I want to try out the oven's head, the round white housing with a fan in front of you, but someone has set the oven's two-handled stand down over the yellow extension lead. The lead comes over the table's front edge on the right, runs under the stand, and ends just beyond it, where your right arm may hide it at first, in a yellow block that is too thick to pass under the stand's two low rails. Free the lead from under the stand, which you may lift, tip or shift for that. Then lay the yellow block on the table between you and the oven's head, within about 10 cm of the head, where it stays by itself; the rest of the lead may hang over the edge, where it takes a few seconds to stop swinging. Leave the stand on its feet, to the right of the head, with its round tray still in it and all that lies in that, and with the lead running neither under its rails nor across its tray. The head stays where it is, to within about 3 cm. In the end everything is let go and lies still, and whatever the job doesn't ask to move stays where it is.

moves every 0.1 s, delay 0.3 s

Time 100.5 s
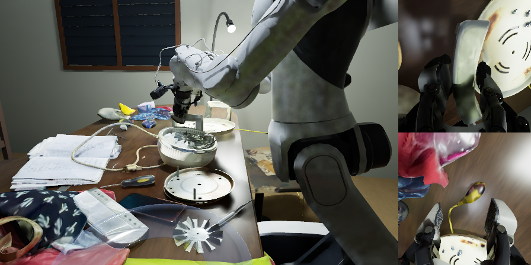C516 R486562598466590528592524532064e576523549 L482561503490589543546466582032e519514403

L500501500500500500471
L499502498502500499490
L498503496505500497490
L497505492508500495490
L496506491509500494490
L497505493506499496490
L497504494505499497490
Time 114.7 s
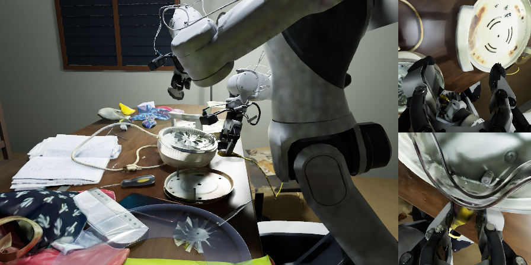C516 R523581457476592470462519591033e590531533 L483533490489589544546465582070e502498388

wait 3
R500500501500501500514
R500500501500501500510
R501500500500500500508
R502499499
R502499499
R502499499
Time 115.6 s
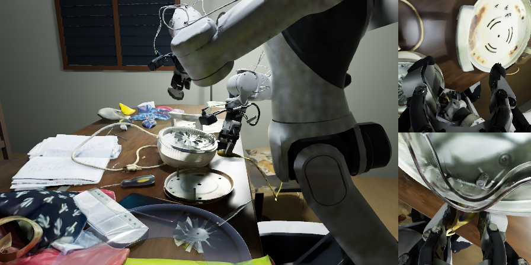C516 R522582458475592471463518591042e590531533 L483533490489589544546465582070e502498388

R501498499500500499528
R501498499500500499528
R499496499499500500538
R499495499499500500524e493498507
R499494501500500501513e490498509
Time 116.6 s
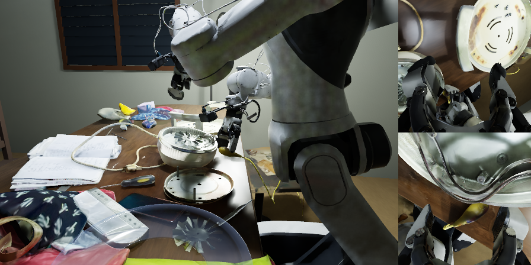C516 R522578458475592471463519591089e587530536 L483533490489589544546465582070e502498388

R499473503499492500500
R499477504500492501500
R498487503500496501500e485494510
R495495502e490495508
hold
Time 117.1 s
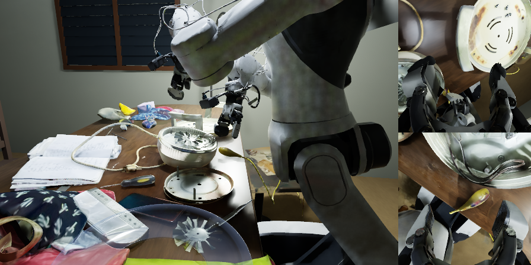C516 R524566458479592467455521587089e579528540 L483533490489589544546465582070e502498388

hold
R502501500
R502501500
hold
hold
hold
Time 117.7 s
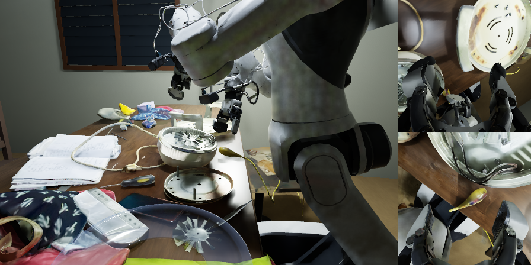C516 R523564458479592467454520586089e576527543 L483533490489589544546465582070e502498388

hold
hold
hold
hold
hold
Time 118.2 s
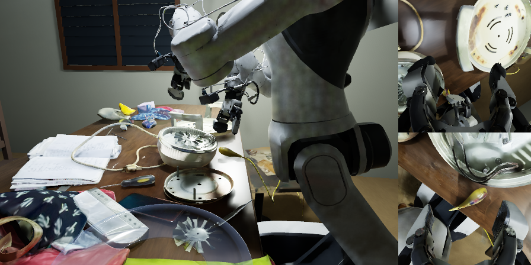C516 R523564458479592467454520586089e576527543 L483533490489589544546465582070e502498388

hold
hold
hold
hold
hold
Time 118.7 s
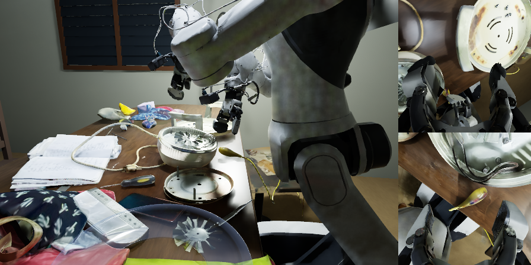C516 R523564458479592467454520586089e576527543 L483533490489589544546465582070e502498388

done
